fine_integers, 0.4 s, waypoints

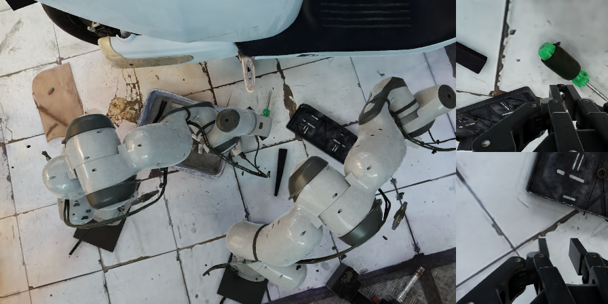R 558 -547 136, -4 18 -98, -7 98 18, 30. L 422 -163 106, 30 -28 -91, 65 76 -2, 14. Camera 118 -171 1338, 13 8 -99, 35 -94 -3
55826,-54660,13594,1106,-30969,-2779,3041,42176,-16284,10567,9554,25746,-2236,1386

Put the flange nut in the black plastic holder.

55835,-54674,13590,1113,-30953,-2789,3084,46353,-32913,7423,10816,26051,-1765,0
